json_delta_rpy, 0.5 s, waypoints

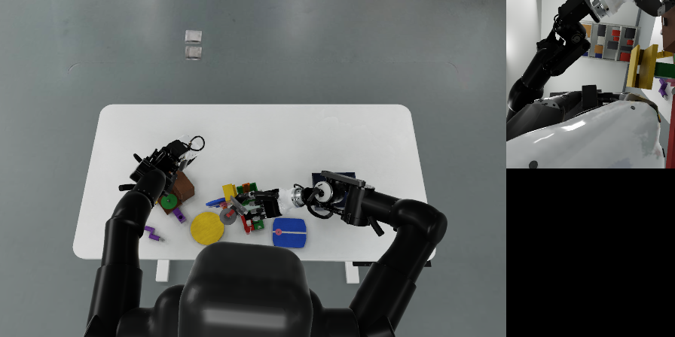R 356 11 224, 16 98 10, 12 8 -99, 15, tips -19 119 200, -20 161 220, -32 110 174, -53 115 167, -72 125 156. L 533 193 69, -23 14 -96, 82 -51 -27, 0, tips 30 123 189, 32 159 196, 39 126 149, 60 131 142, 82 135 135. Camera 15 -40 1221, 40 1 -92, -2 -100 -2

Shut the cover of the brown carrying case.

{"right": {"position": {"x": -0.1, "y": 0.1, "z": 0.1}, "rotation": {"roll": 0.1, "pitch": 0.0, "yaw": 0.0}, "grip": 0.00, "thumb": {"thumb_x": 0.2, "thumb_y": -0.5, "thumb_z": 0.3}, "index": {"index_x": 0.0, "index_y": -0.5, "index_z": -0.1}, "middle": {"middle_x": 0.0, "middle_y": 0.0, "middle_z": -0.1}, "ring": {"ring_x": 0.0, "ring_y": 0.0, "ring_z": -0.1}}, "left": {"position": {"x": 0.1, "y": -2.1, "z": 0.0}, "rotation": {"roll": -0.3, "pitch": -0.1, "yaw": -0.1}, "thumb": {"thumb_x": -0.1, "thumb_y": -0.8, "thumb_z": 0.2}}}
